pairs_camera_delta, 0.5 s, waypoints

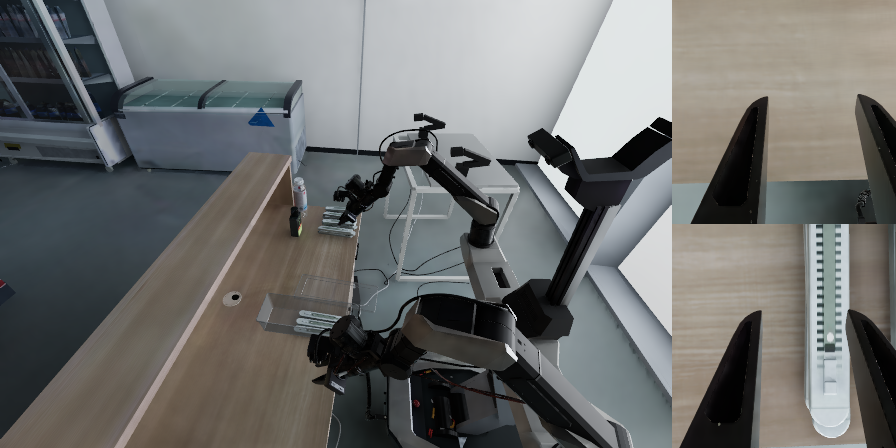R 19 -13 1250, -63 53 57, 18 -61 77, 31. L -44 356 721, -70 47 53, 17 -62 77, 33. Camera 864, 0 -78 -62

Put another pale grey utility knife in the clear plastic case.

R: position x=+3 y=-3 z=+22 rotation rx=-0.1 ry=+0.4 rz=-0.1 grip=+1 | L: position x=+0 y=+0 z=+0 grip=+1
